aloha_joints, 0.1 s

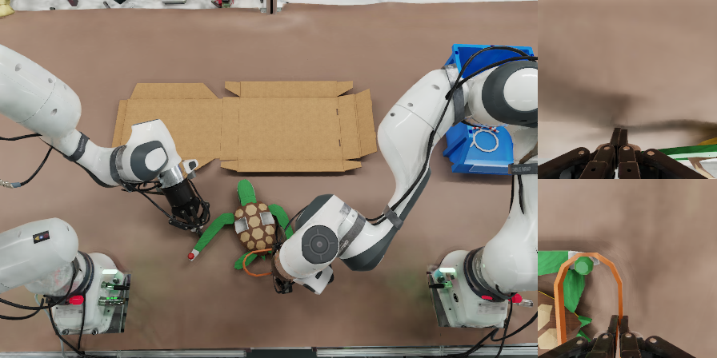R joints 6 63 78 -134 -88 126 -139, 5 6 59, -3 22 -98, -98 -18 -1, 4. L joints 22 30 -56 -155 -22 146 -40, 124 223 18, -67 -34 -66, 45 -89 0, 0. Camera -96 21 1036, 36 0 -93, -1 -100 0
[0.375, 0.529, -0.974, -2.706, -0.389, 2.546, -0.691, 0.00, 0.111, 1.100, 1.359, -2.345, -1.544, 2.198, -2.428, 0.04]

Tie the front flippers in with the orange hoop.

[0.335, 0.568, -0.999, -2.694, -0.433, 2.581, -0.719, 0.00, 0.184, 1.110, 1.352, -2.269, -1.512, 2.166, -2.358, 0.00]
